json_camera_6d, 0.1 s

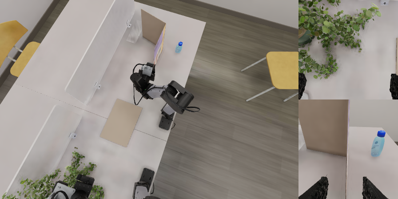R 14 -219 1017, 35 -85 40, 93 34 -11, 40. L -300 376 672, -43 10 90, 35 -90 27, 94. Camera 1059, 0 -29 -96
{"right": {"position": [0.014, -0.219, 1.017], "rotation": [0.039, -0.415, -0.909, 0.935, 0.337, -0.113], "gripper": 0.040}, "left": {"position": [-0.300, 0.376, 0.672], "rotation": [-0.832, -0.427, -0.353, 0.348, -0.899, 0.266], "gripper": 0.094}}

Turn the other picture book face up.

{"right": {"position": [0.012, -0.219, 1.011], "rotation": [0.040, -0.417, -0.908, 0.935, 0.335, -0.112], "gripper": 0.040}, "left": {"position": [-0.300, 0.376, 0.672], "rotation": [-0.832, -0.427, -0.353, 0.349, -0.899, 0.265], "gripper": 0.094}}
